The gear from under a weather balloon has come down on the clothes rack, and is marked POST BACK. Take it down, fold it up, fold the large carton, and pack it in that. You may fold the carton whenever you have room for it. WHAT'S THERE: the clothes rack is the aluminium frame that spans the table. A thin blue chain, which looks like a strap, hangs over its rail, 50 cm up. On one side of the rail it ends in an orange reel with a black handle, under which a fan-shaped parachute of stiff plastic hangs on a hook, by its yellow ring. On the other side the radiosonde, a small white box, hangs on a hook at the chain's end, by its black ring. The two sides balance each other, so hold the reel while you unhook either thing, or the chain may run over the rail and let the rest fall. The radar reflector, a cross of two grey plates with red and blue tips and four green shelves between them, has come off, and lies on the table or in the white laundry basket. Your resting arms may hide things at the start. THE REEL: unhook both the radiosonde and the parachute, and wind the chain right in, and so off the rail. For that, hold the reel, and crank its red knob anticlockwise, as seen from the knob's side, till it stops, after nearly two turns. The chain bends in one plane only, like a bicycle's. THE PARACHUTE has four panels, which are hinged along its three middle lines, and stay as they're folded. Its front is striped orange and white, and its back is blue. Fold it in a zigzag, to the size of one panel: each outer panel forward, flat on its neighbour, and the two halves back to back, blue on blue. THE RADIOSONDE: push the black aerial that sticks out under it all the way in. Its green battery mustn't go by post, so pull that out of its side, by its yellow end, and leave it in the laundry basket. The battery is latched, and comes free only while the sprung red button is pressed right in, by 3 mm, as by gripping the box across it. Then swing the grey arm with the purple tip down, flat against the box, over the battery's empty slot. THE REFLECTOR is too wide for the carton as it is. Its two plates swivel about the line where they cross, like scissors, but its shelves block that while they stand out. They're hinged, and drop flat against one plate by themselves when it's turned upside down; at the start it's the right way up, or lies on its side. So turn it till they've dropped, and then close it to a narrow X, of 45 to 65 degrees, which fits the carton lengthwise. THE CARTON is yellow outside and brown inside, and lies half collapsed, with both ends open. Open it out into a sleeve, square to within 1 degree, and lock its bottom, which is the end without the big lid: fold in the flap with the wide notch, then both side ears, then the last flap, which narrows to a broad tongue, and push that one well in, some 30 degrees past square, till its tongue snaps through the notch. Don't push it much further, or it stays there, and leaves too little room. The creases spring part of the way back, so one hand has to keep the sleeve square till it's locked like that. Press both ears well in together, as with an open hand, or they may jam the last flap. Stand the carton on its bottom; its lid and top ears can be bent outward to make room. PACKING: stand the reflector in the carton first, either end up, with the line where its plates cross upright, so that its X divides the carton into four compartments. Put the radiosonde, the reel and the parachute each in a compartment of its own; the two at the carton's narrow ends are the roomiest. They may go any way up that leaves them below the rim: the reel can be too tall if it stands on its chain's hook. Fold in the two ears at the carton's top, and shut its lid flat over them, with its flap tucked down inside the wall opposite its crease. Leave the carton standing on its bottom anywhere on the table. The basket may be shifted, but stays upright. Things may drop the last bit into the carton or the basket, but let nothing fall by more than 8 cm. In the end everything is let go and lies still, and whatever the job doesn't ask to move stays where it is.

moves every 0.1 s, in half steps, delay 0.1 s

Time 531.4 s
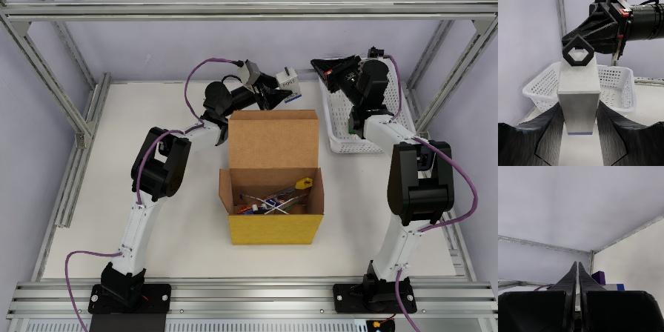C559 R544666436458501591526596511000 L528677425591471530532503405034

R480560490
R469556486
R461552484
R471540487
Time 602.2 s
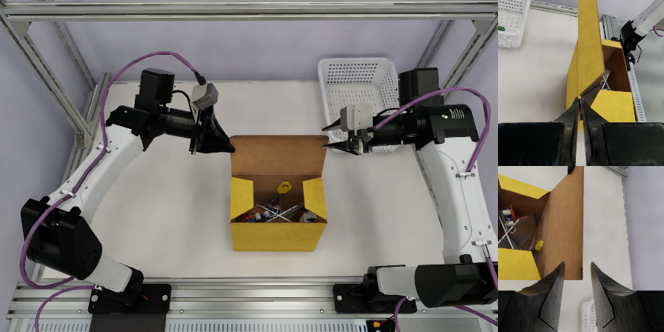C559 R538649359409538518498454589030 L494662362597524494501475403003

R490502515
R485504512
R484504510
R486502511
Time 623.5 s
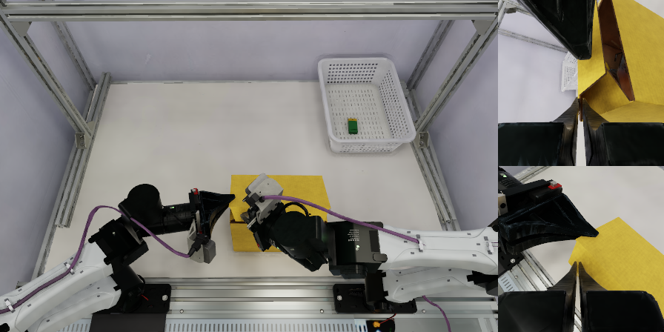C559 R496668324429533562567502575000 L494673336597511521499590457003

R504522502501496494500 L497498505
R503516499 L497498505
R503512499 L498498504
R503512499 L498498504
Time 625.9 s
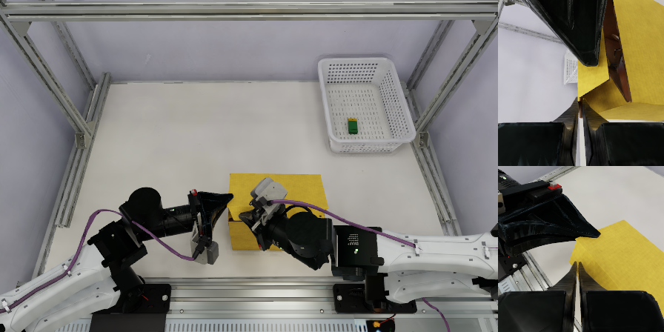C559 R495671325423524559562505578000 L493674336595513527499591460003

R512532515503508486500 L506484485492508494498
R514532516503508486500 L506484485492508494498
R514532516501508485500 L506484485492508494498
R514532516501508485500 L506482485494508495498
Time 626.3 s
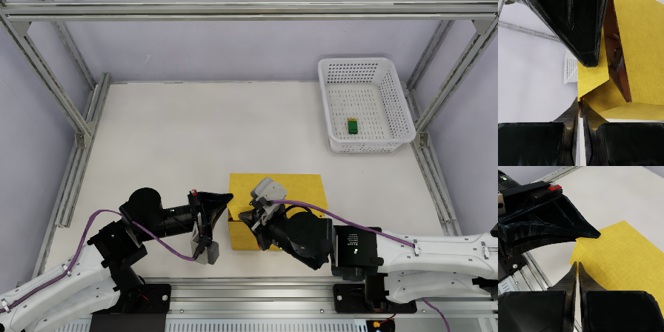C559 R495671325423523559562505578000 L493674337595513527499591460003

R514532516501508485500 L506482485494508495498
R514532516501508485500 L506482485492508494498
R514532516501508485500 L506482485492508494498
R514532516501508485500 L506482485492508494498
R515532515501508485500 L507482483492508494498
R514532516501508485500 L507482483492508494498
R514532516501508485500 L506484485494508495498
R514532516501508485500 L506482485494508495498
R516532522501508485500 L506484480494510495498
R516532526501508485500 L507484477494514495498
R517532532502508483500 L508484475494516495498
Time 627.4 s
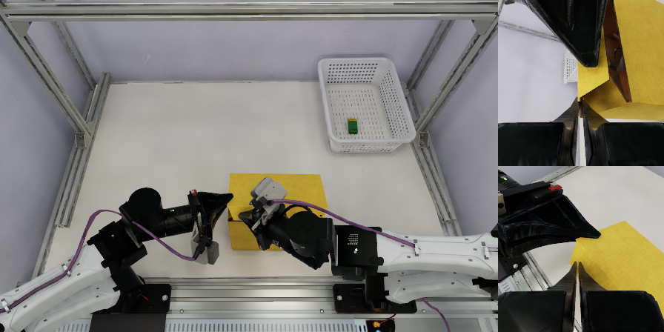C559 R495671325422523559561505579000 L493674337595513527499591460003

R520532535504510484500 L508484471494518495498
R521532538504512484500 L510484467494522495498
R522530541504512484500 L512486463494526495498
R523530539504514484500 L513486462494526495498
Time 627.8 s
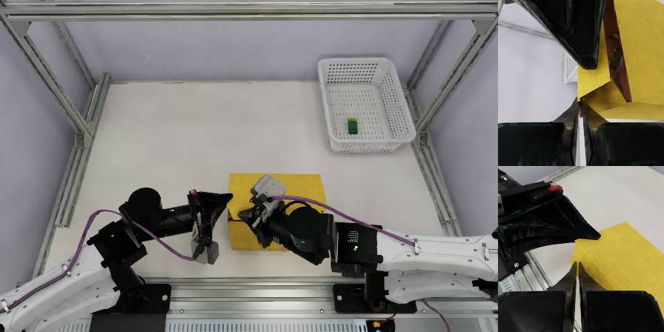C559 R494671326421524556559506580000 L493674337595513527499591460003

R524530537505516482500 L513486462494524495498
R525530535505518482500 L513486462492524494498
R525530535507518483500 L515484463492522494498
R526530536507518483500 L513486462494522495498
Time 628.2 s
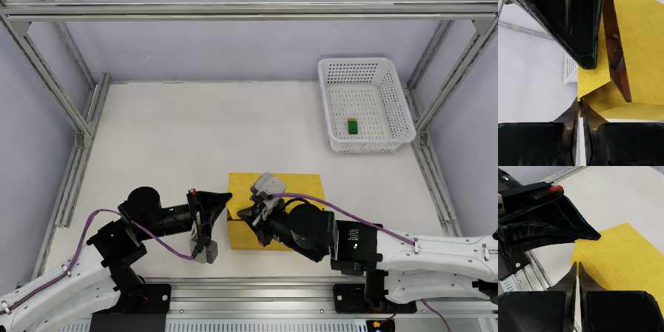C559 R494671327420524555558507581000 L493674337595513527499591460003

R526530536507518483500 L513486462494522495498
R525530535505518482500 L515486463494522495498
R525532535505518482500 L515486463494522495498
R526536536505518482500 L513484462494522495498
R527540539505518482500 L514482460494522495498
R529544540505518482500 L514482460492522494498
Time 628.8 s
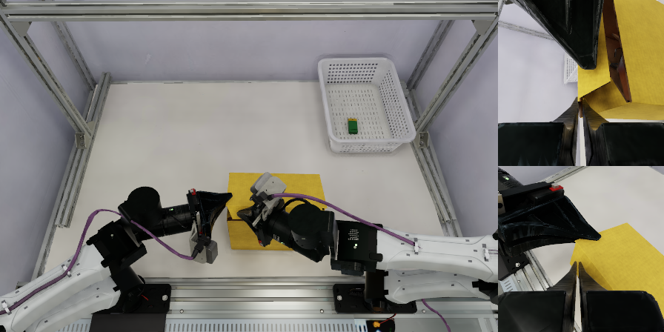C559 R494671327420523555558507581000 L493674337595513527499591460003

R530548542505518482500 L514482460492522494498
R531550541506520480500 L513480457494522495498
R533554542506520480500 L513480457494522495498
R533552542507520479500 L513480457494522495498
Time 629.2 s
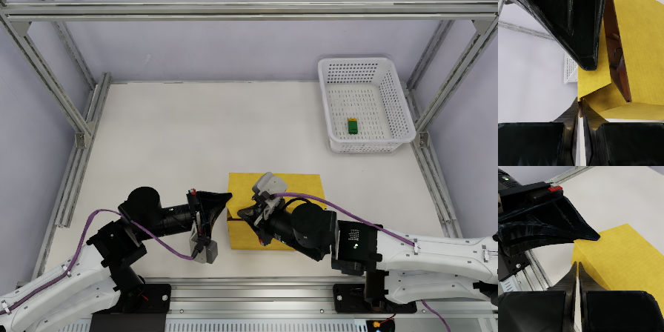C559 R494672327419521554557508582000 L492674337595513527499591460003

R533548540505520478500 L515480458494522495498
R533548540504522475500 L515480458492522494498
R535546541504522475500 L515480458492522494498
R535546541504522475500 L515480458494522495498
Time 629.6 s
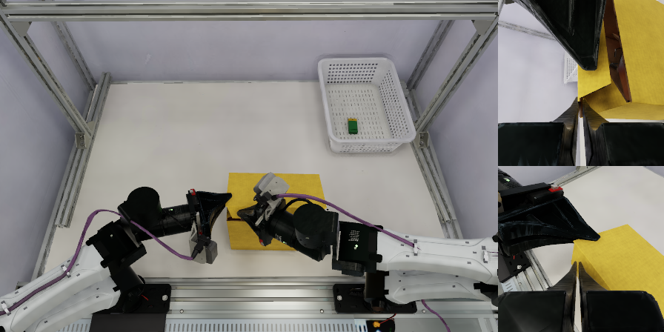C559 R494672327418520554556509582000 L492674337595513527499591460003

R535546541504522475500 L515480458492522494498
R535546541504522475500 L515480458492522494498
R535546541504522475500 L515480458492524494498
R535548545504522475500 L514480455494524495498
R538552549504522475500 L515480454494526495498
R539552552506522476500 L514480451492526494498
R539554554506524476500 L515480449492528494498
R540556557506524476500 L516480447492528494498
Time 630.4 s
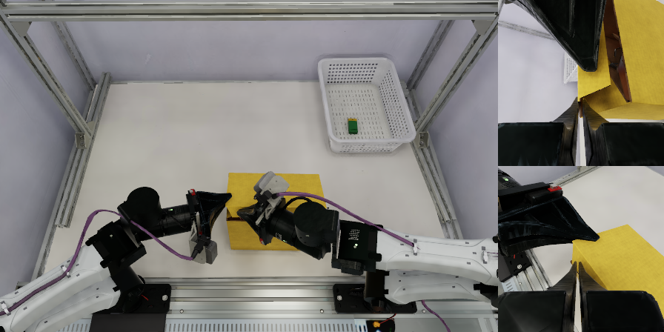C559 R494672328417520553555509583000 L492674337595513527499591460003

R542556558505524473500 L515480445492530494498
R543556556505526473500 L515480445492530494498
R542554553505526473500 L517480446492530494498
R544554554506528471500 L518480444492530494498
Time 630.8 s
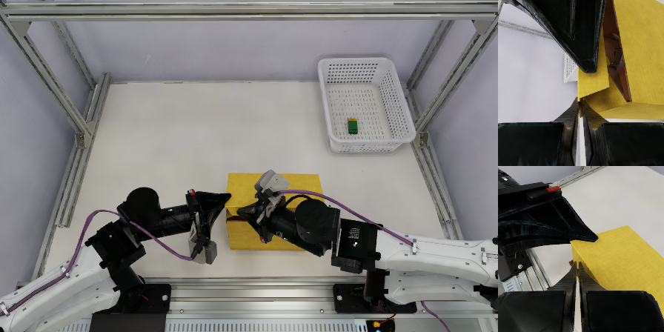C559 R494672328416519551554510584000 L492674337595513527499591460003

R544554554506530471500 L517480446492530494498
R544554554506530471500 L517480446492530494498
R544554554506530471500 L517480446492530494498
R544554554506530471500 L517480446492530494498
R544554554506530471500 L517480446492530494498
R545558557506530471500 L518482444497530494498
R545562557506530471500 L519484442498530495498
R544564559506530471500 L519488442503530495498
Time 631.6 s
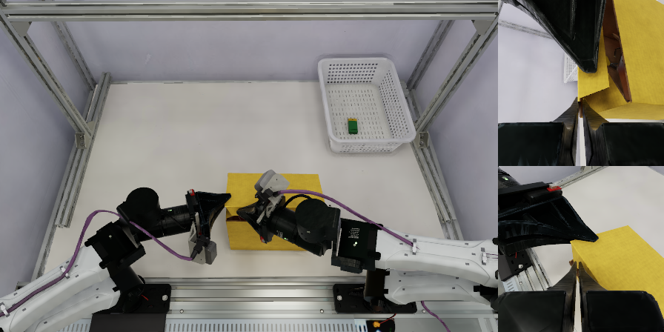C559 R494672328416519551553510584000 L492674337595513528499591460003

R546568560506530471500 L520490440505530494498
R546564560506532471500 L519490442504530493498
R545560561508532472500 L520488443501530494498
R545554561507534474500 L520486443499532493498
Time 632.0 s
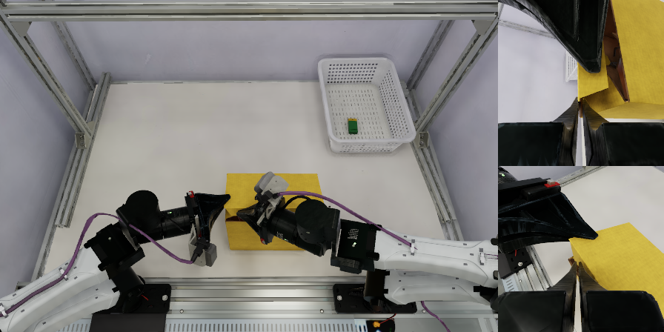C559 R494674328415519549552510585000 L491675336595513529499592462003

R545552561507534474500 L522486444498532495498
R546552564507534474500 L522486444498532495498
R546552564507534474500 L522486444499532493498
R545552561507534474500 L522486444499532493498
R545552561505534473500 L522486444498532495498
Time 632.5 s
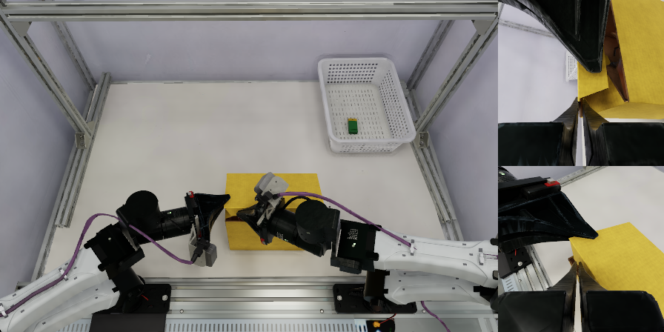C559 R494675328415519549551510585000 L491675336595513529499592462003

R545554561505536473500 L521490441503532495498
R545556561505536473500 L521494441507532495498
R545560561505534473500 L522500439512532495498
R547560562507536474500 L522504439514532494498
R547560562507536474500 L522504439516534495498
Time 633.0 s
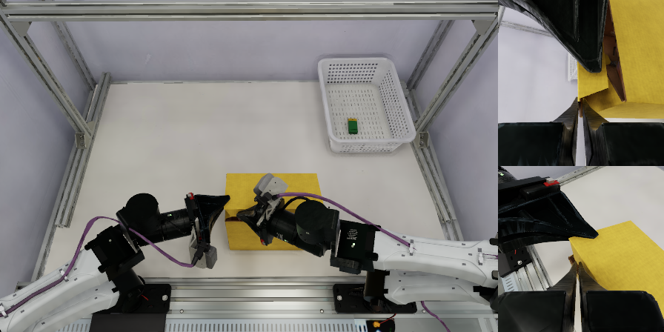C559 R494676327415520548551510586000 L491676336595512530499594466003

R546558564507536474500 L522506439515534497498
R545550566507538477500 L522502439511534497498
R545544566507538477500 L524498440506534497498
R545540566508538480500 L523496442502534496498
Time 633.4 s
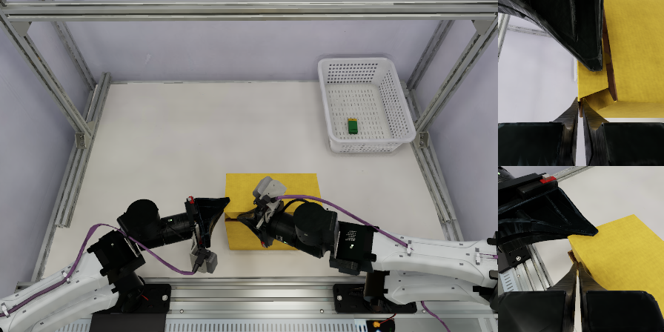C559 R494678327415522547550509586000 L491677335595510531498596473003

R544538568508538480500 L523494442500534496498
R544538568508538480500 L523494442500534496498
R544536568508538480500 L523494442499534497497
R544536568508538480500 L523494442499534497498
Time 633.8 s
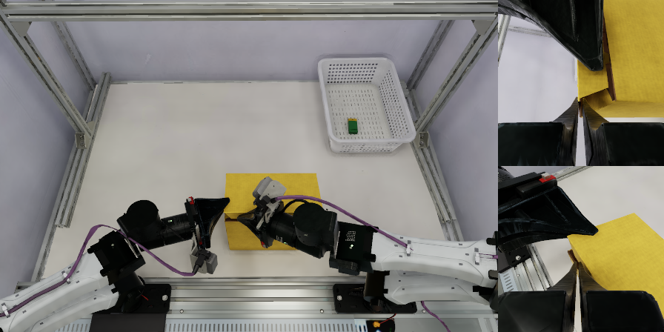C559 R494679327415522547550509586000 L491677335595510531498596473003

R544536568508538480500 L523494442497534496497
R545536566508538480500 L524498440505534496498
R545536566508538480500 L524504440511534497498
R545534566508538480500 L524504440511534497497
R545532566510538480500 L524508440513534497497
R544526563509540482500 L524510440514534498497
R543526565509540482500 L524508440512534499497
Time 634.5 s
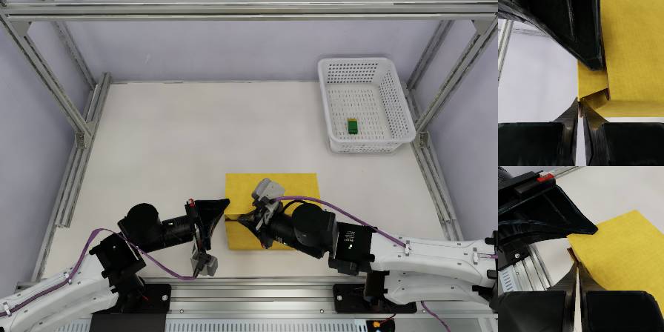C559 R494680327415523547550509586000 L491679335595508531498598479003

R543524565509540482500 L524506440507534499497
R545522566511540483500 L525506443506534501498
R545522566511540483500 L525506443506534501497
R545522566511540483500 L525506443504534500497
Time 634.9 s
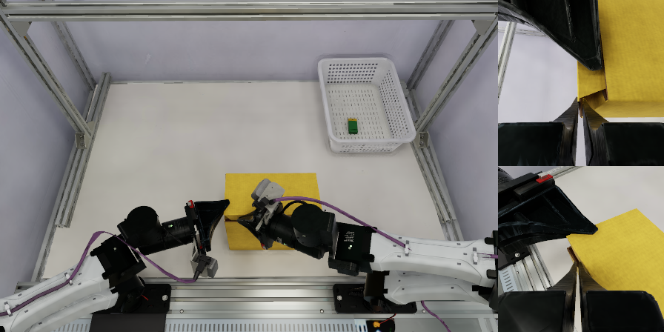C559 R494681327415524547550509586000 L491679335595507532499598481003

R544524568509540482500 L525506443504534500497
R544524568509540482500 L525504443504534500498
R544524568509540482500 L525504443504534500497
R545522566511540483500 L525504443504534500497
R544520563511540483500 L525510443508534502497
R545520561511540483500 L524514445511534501497
R544520559509540482500 L526518446512534502497
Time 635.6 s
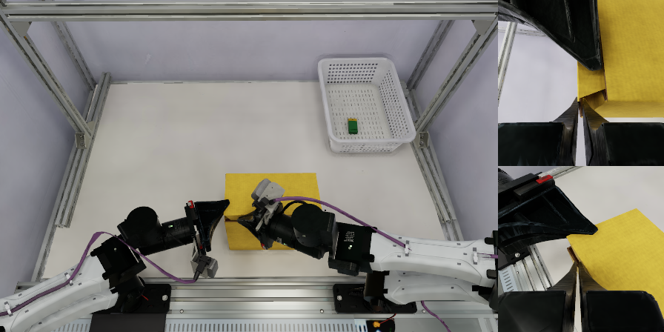C559 R494681327415524547550509586000 L491679335595507532499598482003

R544520559509540482500 L525520448514534503498
R544520559509540482500 L525516448512534502498
R543522561509540482500 L525510448508534502498
R541524560507540481500 L525508448506534501498
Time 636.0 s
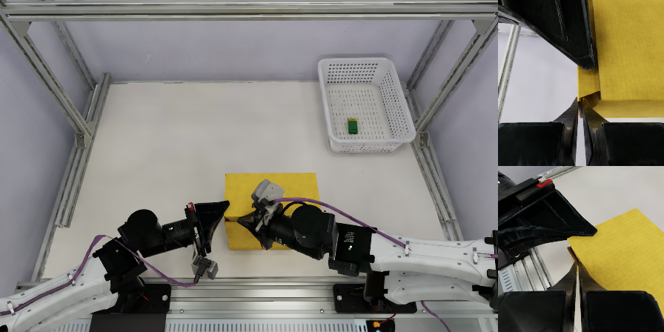C559 R494681326415524547550508586000 L491680335595505532499599486003

R541524560507540481500 L525508448505534503498
R543522561507538481500 L525508448505534503498
R543520561509538482500 L525508448505534503498
R543520561509538482500 L525506448505534503498
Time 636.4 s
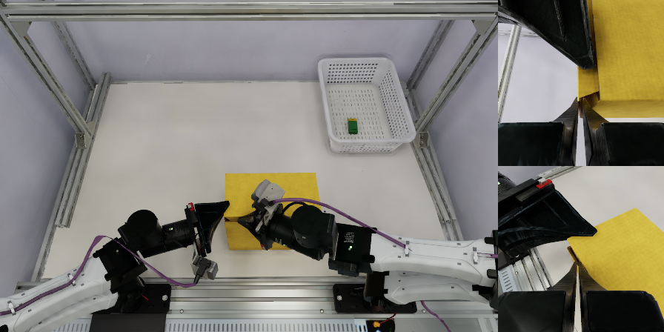C559 R494681326415524547550508586000 L491680335595505532499599487003

R541524560507538481500 L525506448505534503498
R534520547506532485500 L520506456504528502498
R526516536506526488500 L516506465504522502498
R521510524505518491500 L513506475502516501498
R513508514503512495500 L508506484502510501498
R510498498502508496500 L506506489500506500498
R507488483500502500500 L502506496500502500498
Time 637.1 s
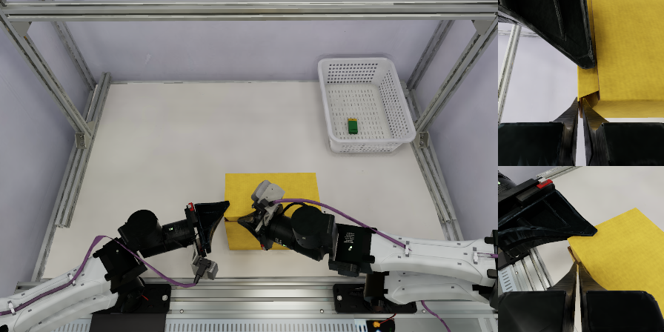C559 R494681326415524548550508586000 L491680335595505532499599487003

R516458477 L502506496
R522428471498502499500 L501506498
R532412485492502489500 L501506498
R536402505487504482500 L502506496
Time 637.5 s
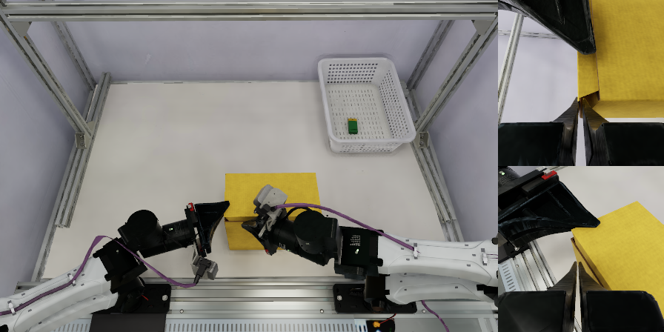C559 R497678323416527547550506586000 L491680334595505532499599487003

R545440521479506467500 L503506495
R552490525470504449500 L503506495
R556524522465502437500 L502506496
R553540514460498430500 L502506496
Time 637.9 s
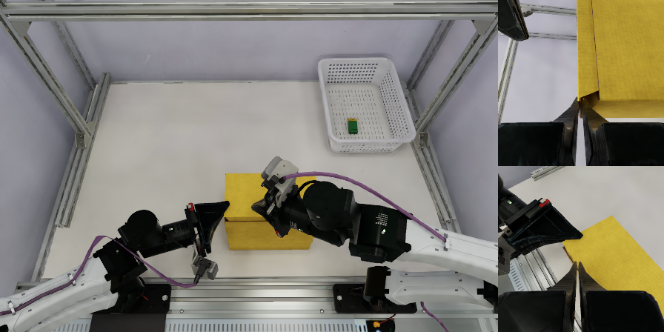C559 R503664328421537549555505583000 L491680334595505532499599487003

R556540509460496430500 L502506496
R562528507461496432500 L501506498
R560522502464494439500 L502506496
R555518499468494445500 L502506496
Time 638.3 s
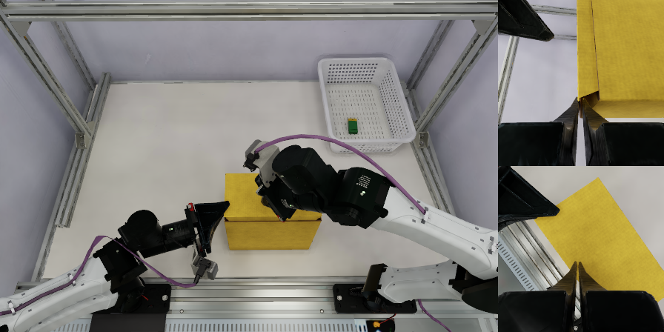C559 R508670333441570540558502582000 L491680334595505532499599487003

R541530490472494454500 L503506495
R532538485476494460500 L502506496
R521538482478496468500 L502506496
R514532487482498475500 L501506498
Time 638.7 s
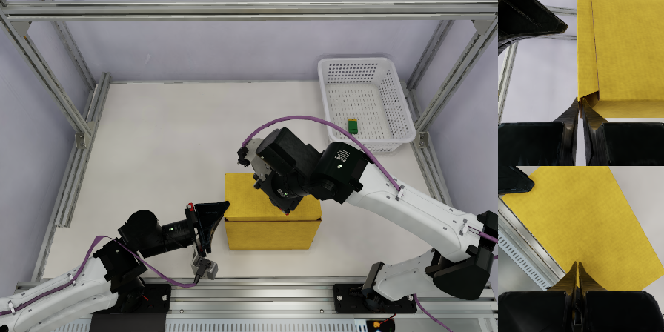C559 R514677334460587529557499582000 L491680334595505532499599487003

R506514492488498485500 L501506498
R504504493493498492500 L502502496
R504502493495498493500 L505502496
R504502493494498495500 L505502496
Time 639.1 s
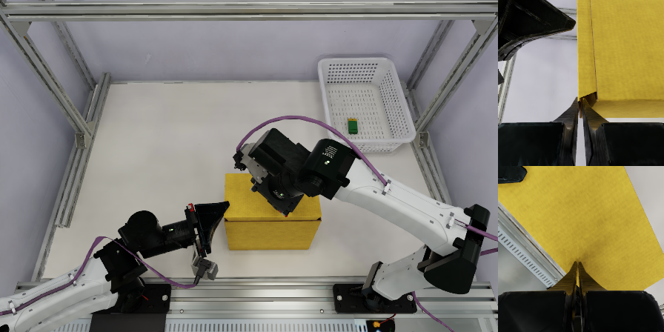C559 R514679333465590525557499582000 L491681334595505532499599488003

R504502493494500495500 L502502496
R505502494494500495500
R504502493494500495500
R504502493494500495500 L504502497
R504502493494500495500 L504502497
R504502493495498493500 L504502497
R504502493495498493500 L504502497
R504502493494500495500 L505502496
R505502494496500495500 L505502496
R505502494496500495500 L503502495
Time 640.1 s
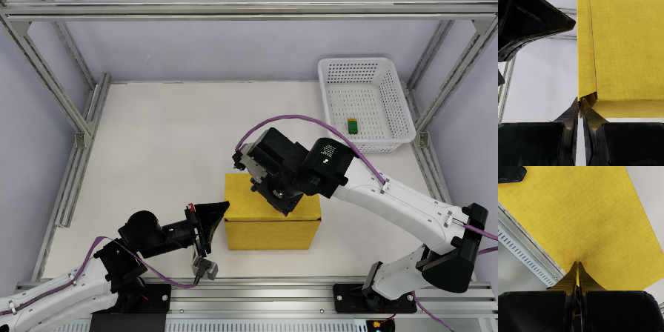C559 R514679333466591525557499582000 L491681334595505532499599488003

R504502493 L502502496
R504502493 L502502496
R504502493 L502502496
R505502494 L502502496
R505502494 L503502495
R505502494 L503502495
R505502494 L503502495
R505502494 L502502496
R505502496 L502502496
R505502496 L502502496
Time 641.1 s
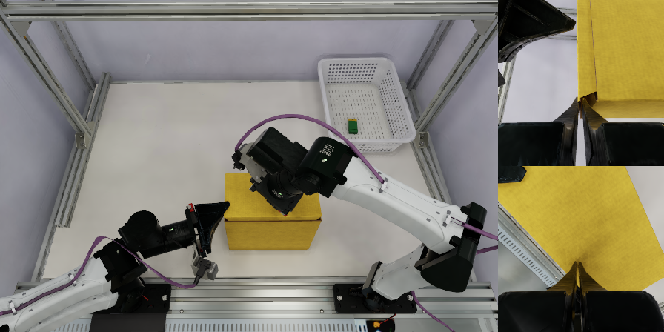C559 R514679333466591524557499582000 L491681334595505532499599488003

R505502496 L503502495
R505502496 L503502495
R505502496 L503502495
R505504496 L501502498498502499514
R505506496 L500500500500500500508
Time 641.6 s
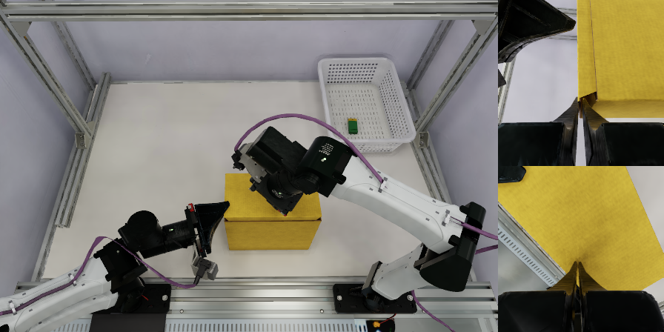C559 R514679333467591524557499582000 L491681334595505531499599488003

R504508497 L494500499499500502506
R500506500 L484500501
R500506500 L468498497498494508500
R500508500 L454500497496494512500
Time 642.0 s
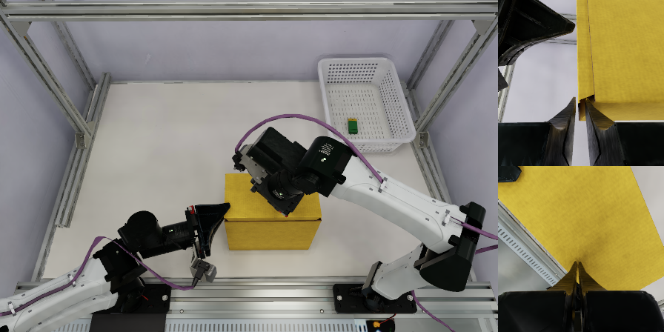C559 R515679333468592523556500583000 L491681333596505529498599487010

R500506500 L436488494493494521500
R500508500 L430476495491494527500
R500508500 L445476494489496526500
R500506500 L454486489488500523500
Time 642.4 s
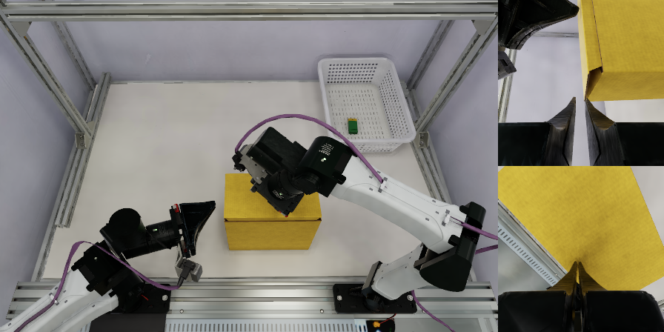C559 R515679333468592523556500583000 L482676333594510532494599488010

R500508500 L462500487487502520500
R499506502 L462492491492502516500
R500508500 L467478490496502512500
R500506500 L475478487498504508500
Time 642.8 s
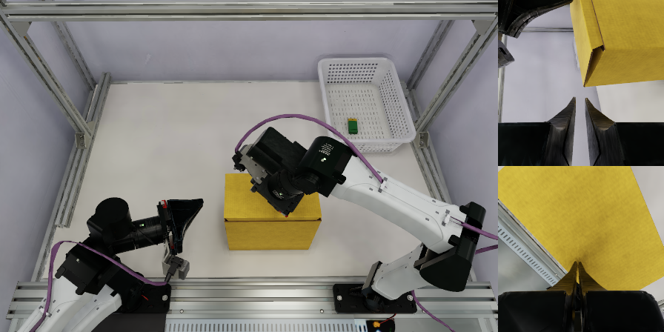C559 R515679333468592523556500583000 L476675333592519533486597483010

R499506502 L481482488496504507500
R499508502 L484486492496504507500
R500506500 L485486494496502507500
R499506502 L484484496496502507500
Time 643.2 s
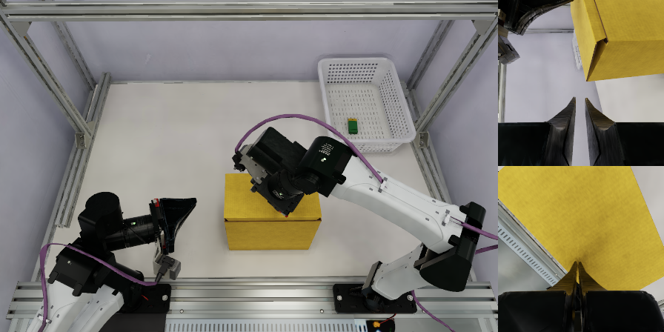C559 R515679333468592523556500583000 L473673332592522531483597482010

R499508502 L485484494
R499506502 L489486494
R500506500 L495490493
R500508500 L497494494
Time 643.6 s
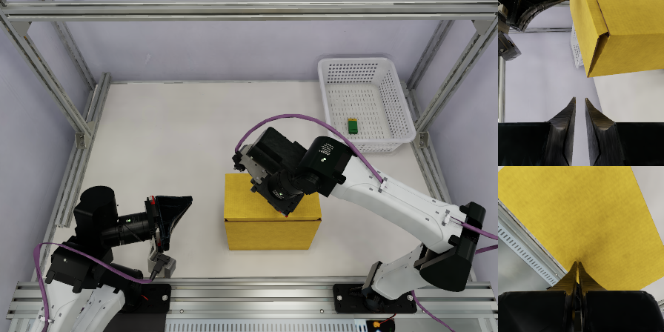C559 R515679333468592523556500583000 L471671332592524531481596482010

R499506502 L496492498
R499506502 L496490500
R500506500 L496490500
R499506502 L495490502
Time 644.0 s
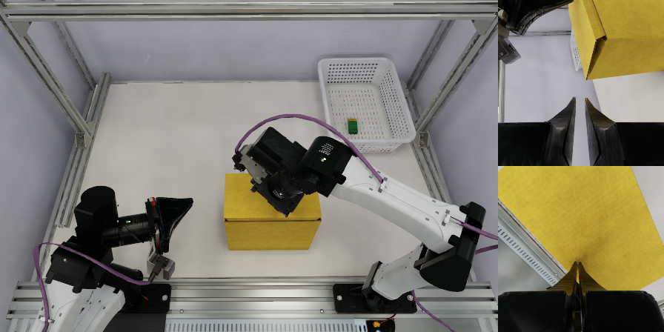C559 R515679333468592523556500583000 L471672331593524529480596482010

R499506502 L495490502
R499506502 L495490502
R499506502 L495490502
R499506502 L495490502
R499506502 L495488502
R499506502 L495490502
L495496504
R496498503 L495502504
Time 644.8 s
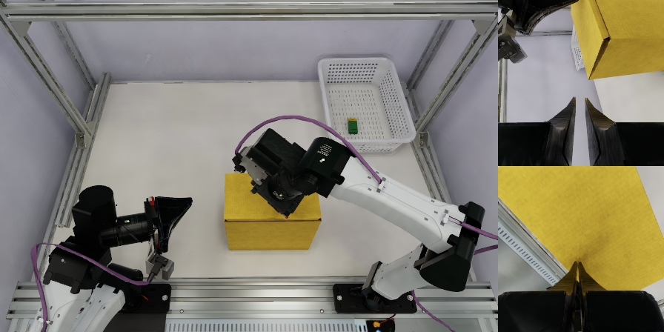C559 R516680332469592522556500583000 L471670331593524529480596482010

R496496503 L495502504
R495496504 L496500503
R495496504
R495496504
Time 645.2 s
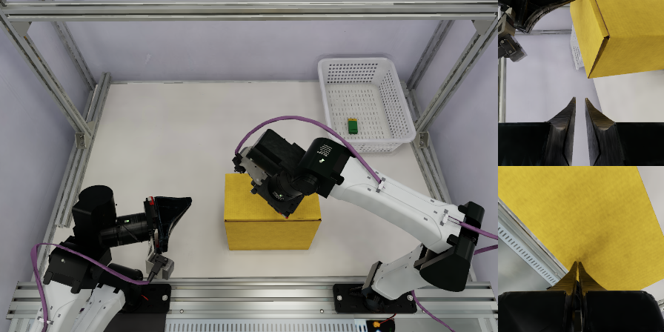C559 R516681332469593522556500583000 L471671331592525530480596482010

R495496504
R495496504
R495496504
R496494503
R495494504
R495494504
